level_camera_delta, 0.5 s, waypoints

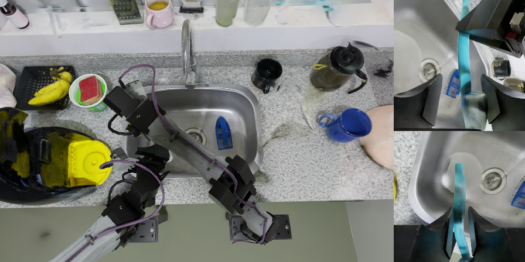R -169 692 255, -20 87 45, 91 0 41, 22. L -135 703 182, -9 32 94, 54 -78 32, 60. Camera 1001, -1 95 32, 100 1 0

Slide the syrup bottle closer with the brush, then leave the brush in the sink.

R500500500500500500478 L505504504501502499499
